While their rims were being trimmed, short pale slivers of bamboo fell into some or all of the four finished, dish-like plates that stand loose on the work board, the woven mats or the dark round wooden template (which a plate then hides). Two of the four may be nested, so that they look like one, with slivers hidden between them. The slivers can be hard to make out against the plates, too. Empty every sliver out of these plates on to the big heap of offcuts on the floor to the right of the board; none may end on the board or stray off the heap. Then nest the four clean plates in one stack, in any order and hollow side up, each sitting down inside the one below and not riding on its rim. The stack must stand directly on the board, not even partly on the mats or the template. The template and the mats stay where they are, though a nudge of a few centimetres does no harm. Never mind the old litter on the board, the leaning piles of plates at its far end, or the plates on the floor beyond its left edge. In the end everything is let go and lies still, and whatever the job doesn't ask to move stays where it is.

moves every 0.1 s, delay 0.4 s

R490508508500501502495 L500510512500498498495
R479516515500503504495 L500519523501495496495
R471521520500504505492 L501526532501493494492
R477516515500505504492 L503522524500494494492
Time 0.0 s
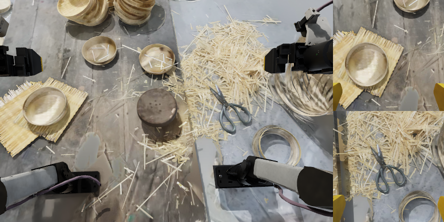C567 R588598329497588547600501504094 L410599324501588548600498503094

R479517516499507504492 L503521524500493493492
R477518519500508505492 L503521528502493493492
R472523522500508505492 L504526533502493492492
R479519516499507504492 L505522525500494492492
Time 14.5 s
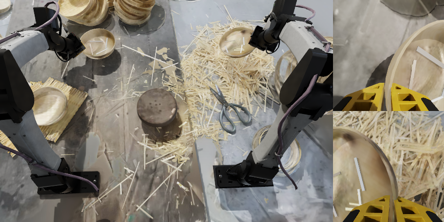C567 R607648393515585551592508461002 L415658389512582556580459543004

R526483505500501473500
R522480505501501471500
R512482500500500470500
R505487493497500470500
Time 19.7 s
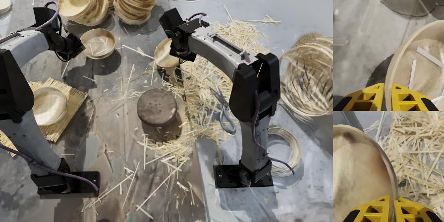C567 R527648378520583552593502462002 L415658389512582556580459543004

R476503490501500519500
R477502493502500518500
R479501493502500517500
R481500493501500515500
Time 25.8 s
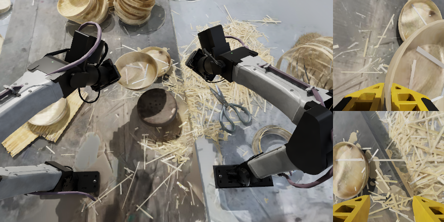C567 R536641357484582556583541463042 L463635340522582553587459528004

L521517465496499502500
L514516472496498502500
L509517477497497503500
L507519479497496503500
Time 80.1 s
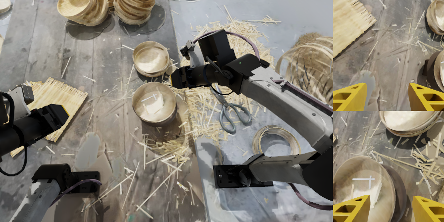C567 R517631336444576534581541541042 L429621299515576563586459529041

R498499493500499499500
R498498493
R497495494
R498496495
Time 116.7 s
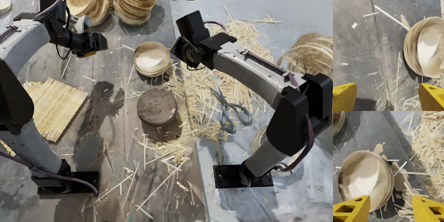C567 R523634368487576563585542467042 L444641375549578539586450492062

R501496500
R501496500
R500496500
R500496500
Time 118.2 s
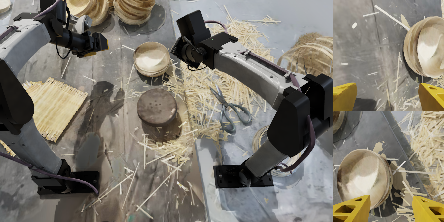C567 R523634367487577562585541468042 L444641375549578539586450492062

done
